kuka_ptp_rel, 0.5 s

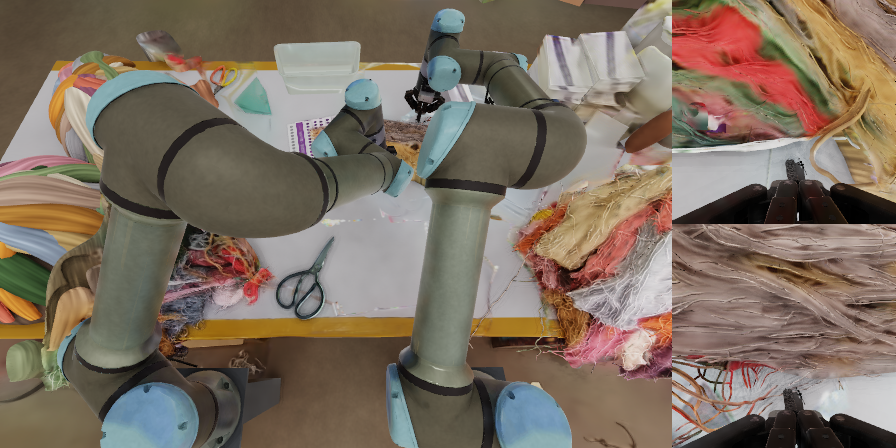R joints 81 -29 50 -112 -91 10, 845 -274 32, 0 0 -100, 30 95 0, 0. L joints 50 -46 87 -142 -99 123, 620 -123 31, 3 -24 -97, 28 -93 24, 0. Camera 78 7 813, 42 0 -91, 0 -100 0

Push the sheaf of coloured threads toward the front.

R: PTP_REL {A1 1.36, A2 -4.68, A3 9.62, A4 -4.99, A5 0.02, A6 1.34}
R: GRIP(0.0)
L: PTP_REL {A1 0.94, A2 -1.89, A3 4.20, A4 -2.18, A5 -0.15, A6 0.92}
L: GRIP(0.4)
